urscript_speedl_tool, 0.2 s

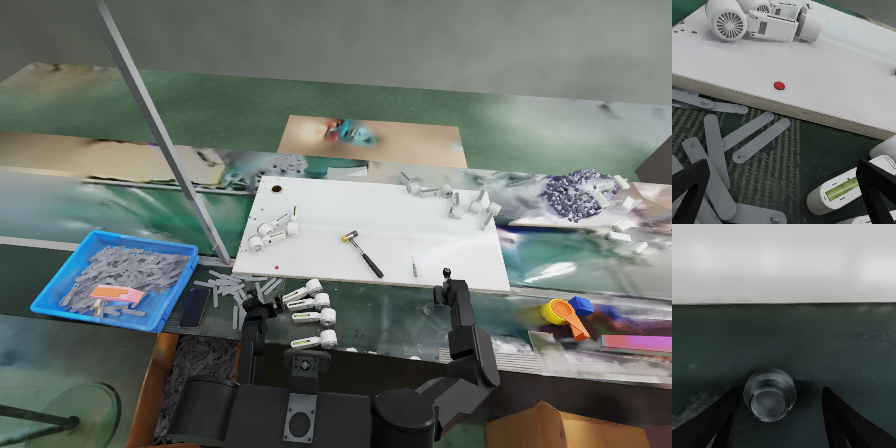R 454 1175 538, 3 99 15, 100 -2 -8, 55. L -244 1111 526, 10 38 92, 96 -28 2, 99. Camera 1167, 1 78 62, 100 -2 0

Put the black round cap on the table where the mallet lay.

speedl(in_tool([-0.001, 0.002, -0.002, 0.00, 0.00, 0.00]), a=5) # right
rq_move(112) # right
speedl(in_tool([0.000, 0.000, 0.000, 0.00, 0.00, 0.00]), a=5) # left
rq_move(4) # left
